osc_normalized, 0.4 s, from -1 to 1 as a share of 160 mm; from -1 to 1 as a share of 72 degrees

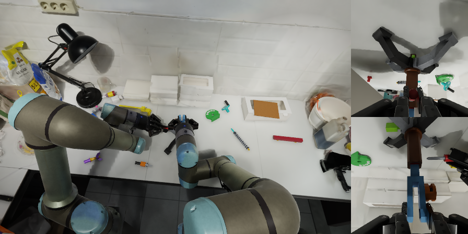R 453 -52 228, 86 9 -51, -10 100 0, 29. L 449 32 126, 6 -87 -50, 99 11 -7, 14. Camera -96 -38 1053, 56 2 -83, 6 -100 2

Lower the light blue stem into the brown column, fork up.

[0.000, 0.000, 0.002, 0.000, 0.000, 0.000, 1.00, 0.000, -0.030, -0.002, 0.000, 0.000, 0.000, 0.99]
